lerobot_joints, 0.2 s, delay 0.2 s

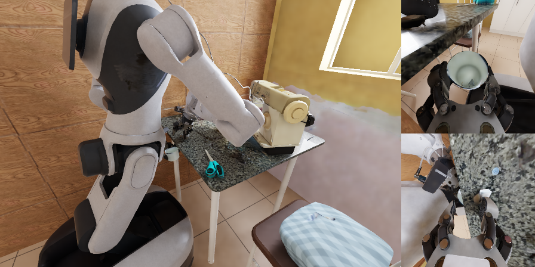R joints -50 -52 12 -117 -30 6 65, 158 14 25, -21 46 -86, 87 -32 -38, 57. L joints 104 -75 -63 -62 127 -23 58, 114 12 -79, 29 -95 -13, -96 -30 0, 79. Camera -239 -666 467, 55 68 -48, 78 -63 1
{"right_j1.pos": -50.4, "right_j2.pos": -52.3, "right_j3.pos": 11.8, "right_j4.pos": -116.7, "right_j5.pos": -30.1, "right_j6.pos": 5.7, "right_j7.pos": 65.1, "right_grip.pos": 47, "left_j1.pos": 104.3, "left_j2.pos": -75.3, "left_j3.pos": -62.6, "left_j4.pos": -62.0, "left_j5.pos": 126.7, "left_j6.pos": -22.8, "left_j7.pos": 57.8, "left_grip.pos": 65}

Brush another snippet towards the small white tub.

{"right_j1.pos": -50.9, "right_j2.pos": -52.7, "right_j3.pos": 11.2, "right_j4.pos": -117.0, "right_j5.pos": -30.2, "right_j6.pos": 6.3, "right_j7.pos": 65.4, "right_grip.pos": 47, "left_j1.pos": 104.3, "left_j2.pos": -75.3, "left_j3.pos": -62.6, "left_j4.pos": -62.0, "left_j5.pos": 126.7, "left_j6.pos": -22.8, "left_j7.pos": 57.8, "left_grip.pos": 59}
